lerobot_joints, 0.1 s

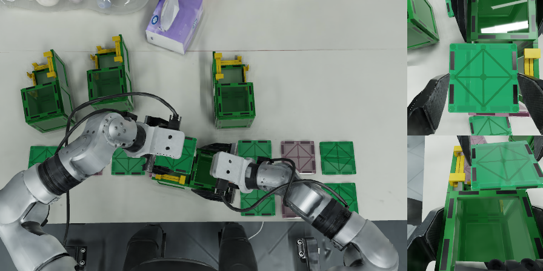R joints -44 -61 53 -19 48 16 30, 243 -11 70, 15 86 -49, 99 -16 1, 81. L joints -66 58 -52 -11 -27 38 -63, 272 46 94, -3 -57 -82, -99 15 -6, 70. Camera 123 -20 860, 24 1 -97, 4 -100 0
{"right_j1.pos": -43.7, "right_j2.pos": -60.5, "right_j3.pos": 53.2, "right_j4.pos": -19.0, "right_j5.pos": 47.9, "right_j6.pos": 15.8, "right_j7.pos": 30.1, "right_grip.pos": 95, "left_j1.pos": -66.3, "left_j2.pos": 57.7, "left_j3.pos": -51.8, "left_j4.pos": -11.2, "left_j5.pos": -26.9, "left_j6.pos": 37.7, "left_j7.pos": -63.1, "left_grip.pos": 82}

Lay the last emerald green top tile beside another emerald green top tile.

{"right_j1.pos": -43.5, "right_j2.pos": -60.3, "right_j3.pos": 54.0, "right_j4.pos": -18.8, "right_j5.pos": 48.1, "right_j6.pos": 16.9, "right_j7.pos": 30.2, "right_grip.pos": 77, "left_j1.pos": -69.3, "left_j2.pos": 54.4, "left_j3.pos": -53.0, "left_j4.pos": -2.9, "left_j5.pos": -25.0, "left_j6.pos": 33.8, "left_j7.pos": -66.7, "left_grip.pos": 70}
